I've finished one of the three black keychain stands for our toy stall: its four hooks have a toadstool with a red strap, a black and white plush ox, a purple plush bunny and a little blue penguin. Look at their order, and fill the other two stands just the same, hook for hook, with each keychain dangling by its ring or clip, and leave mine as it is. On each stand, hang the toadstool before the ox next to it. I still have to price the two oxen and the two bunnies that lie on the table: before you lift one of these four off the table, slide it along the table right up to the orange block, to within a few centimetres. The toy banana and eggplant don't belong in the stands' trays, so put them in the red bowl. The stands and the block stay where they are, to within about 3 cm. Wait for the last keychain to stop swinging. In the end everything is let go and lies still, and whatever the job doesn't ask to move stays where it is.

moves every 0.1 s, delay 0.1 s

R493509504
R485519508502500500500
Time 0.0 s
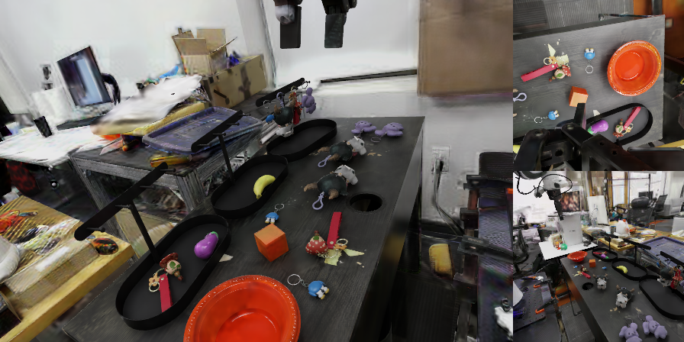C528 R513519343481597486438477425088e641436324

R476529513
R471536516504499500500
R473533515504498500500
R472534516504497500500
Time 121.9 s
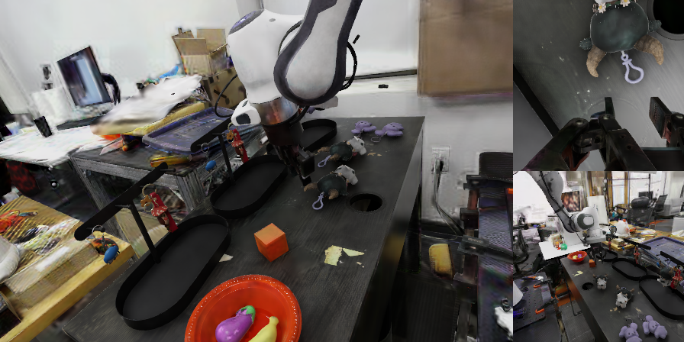C528 R506593401513598517544509411040e576449355

R503508493496490497500
R504508493496490496500
R504509493496490496500
R504509493496490496500
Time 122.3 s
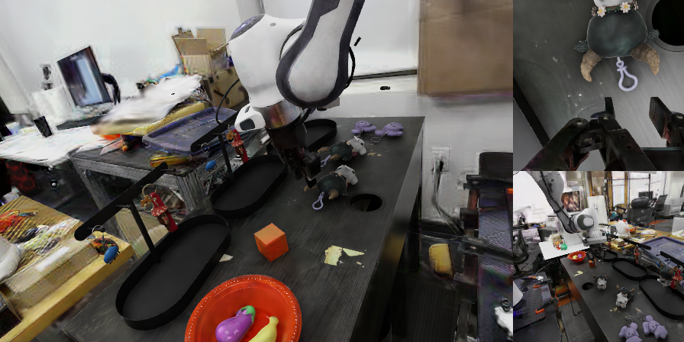C528 R509595400516597516553505415040e576449356

R503508493496491497500
R500507494496493498500
R498505495497495499500
R497504495498497500500
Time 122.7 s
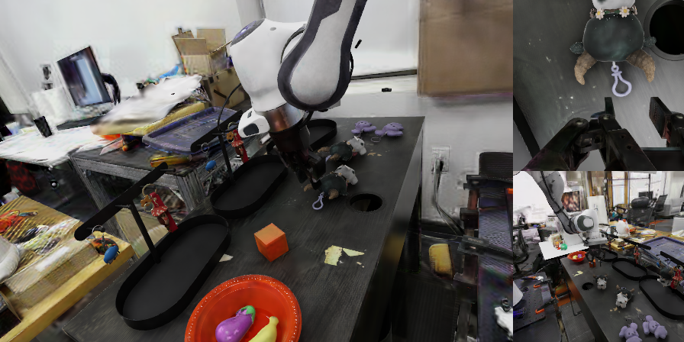C528 R511596400519597515558501419040e575450356

R496503496498497500500
R496503495498498500500
R496503496
R497502498
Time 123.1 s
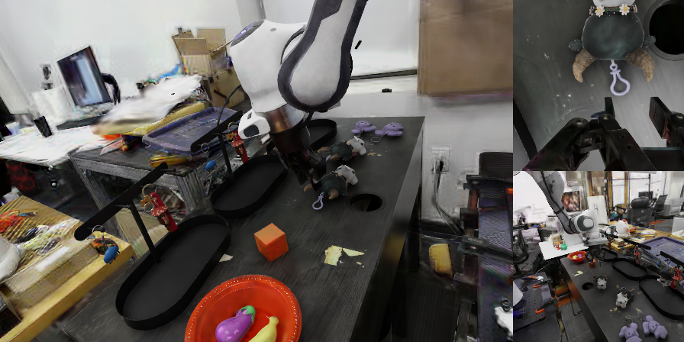C528 R510596399519597514560500420040e575450356

R497501500
R497501501
R497500501
R497500500
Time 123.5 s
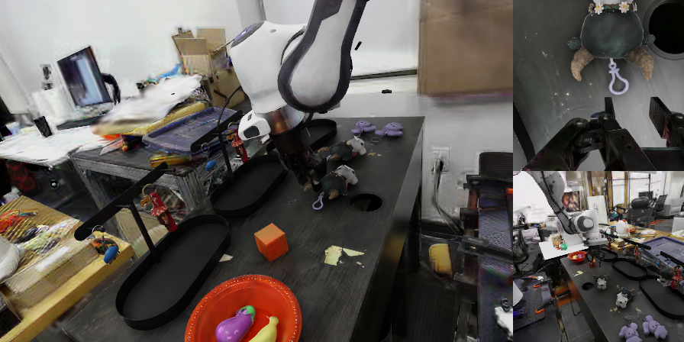C528 R510597399519597514560500420040e575450357

R497500500
hold
hold
hold
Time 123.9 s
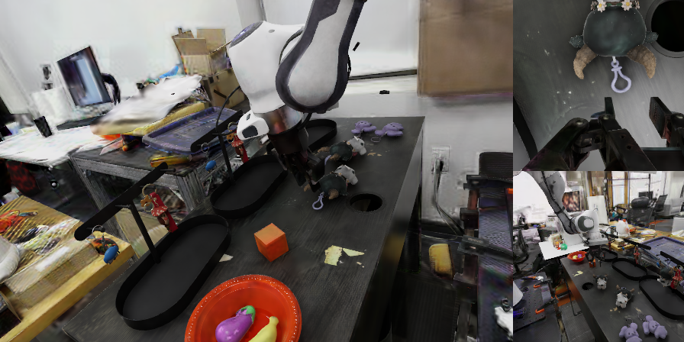C528 R509597399518597514560500420040e575450357

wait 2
R502505501
R503511503500501500500
R504516504
R503520505
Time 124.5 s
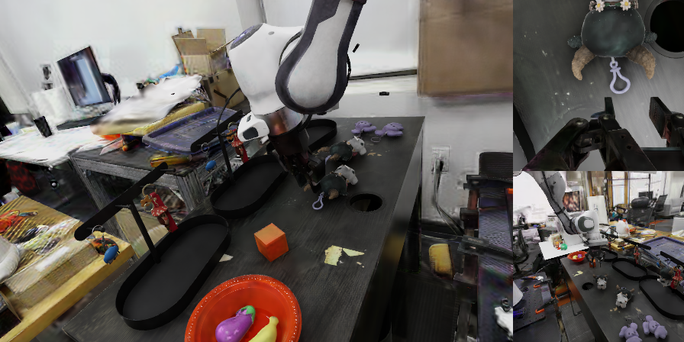C528 R510598399519597513560499420040e574451357

R502522506
R500523506
R500523507501500503500
R500522508502500503500
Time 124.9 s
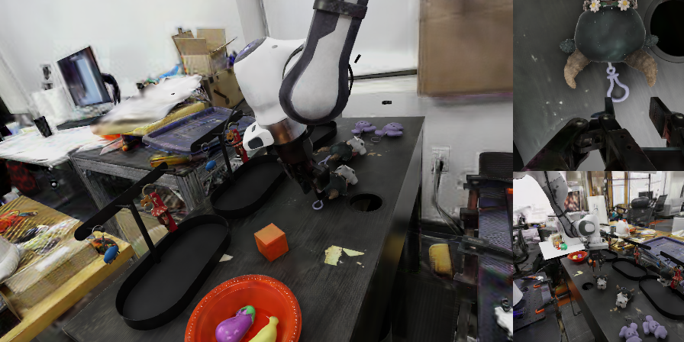C528 R512603399521597512559497420040e572453359

R499517508502500503500
R499514508502500503500
R498512508502500503500
R498510508502500502500
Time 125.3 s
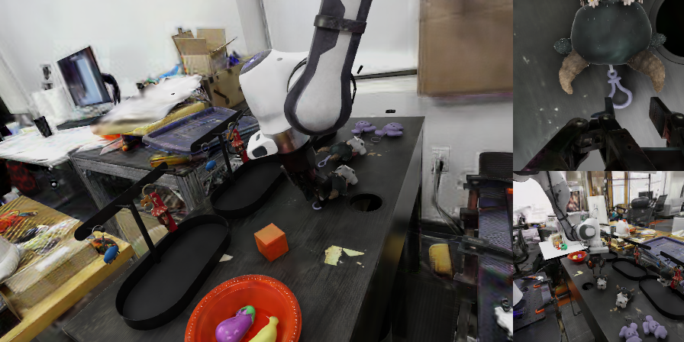C528 R513609399521597511559497419040e569456360

R499509508503500502500
R499509508503500502500
R499508507503500503500
R498507507503500503500
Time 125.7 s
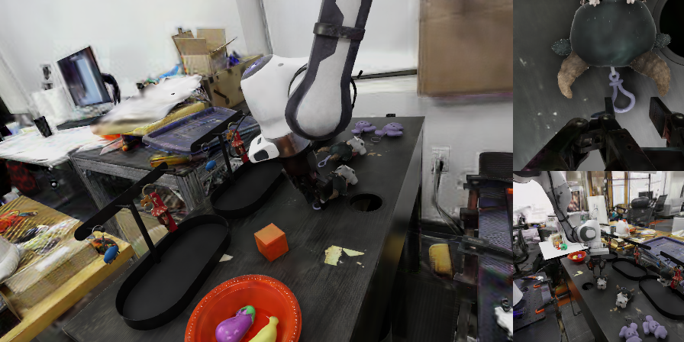C528 R513611399521597511559496419040e568457361

R498506507503500503500
R499505507503500502500
R499504507503500502500
R498502507503500502500
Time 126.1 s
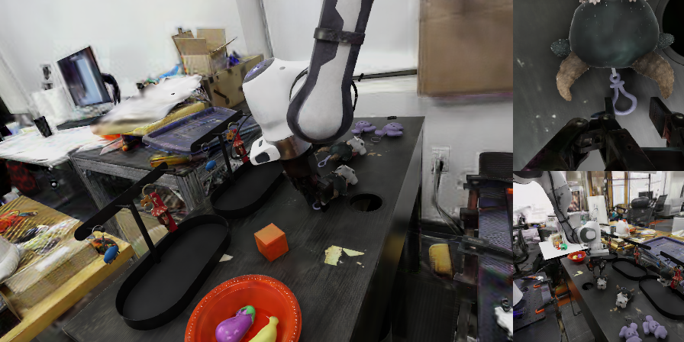C528 R513613400521597511559496419040e567458362

R498502507503500502500
R498502507503500502500
R499502506503500502500
R499501505503500502500
R500501502
